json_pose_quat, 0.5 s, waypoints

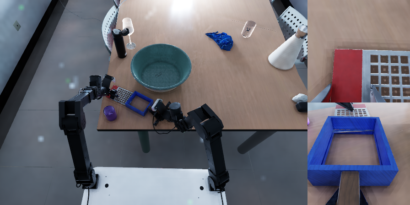R 400 10 20, 49 79 -37, 86 -52 2, 20. L 532 272 24, 57 -27 -78, -43 -90 0, 46. Camera -127 -28 980, 52 3 -85, 2 -100 -2
{"right": {"position": [0.400, 0.010, 0.020], "rotation": [0.271, -0.717, -0.410, -0.494], "gripper": 0.020}, "left": {"position": [0.532, 0.272, 0.024], "rotation": [0.072, 0.920, -0.206, 0.325], "gripper": 0.046}}

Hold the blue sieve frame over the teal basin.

{"right": {"gripper": 0.000}, "left": {"position": [0.532, 0.260, 0.023], "rotation": [0.091, 0.914, -0.238, 0.316], "gripper": 0.028}}
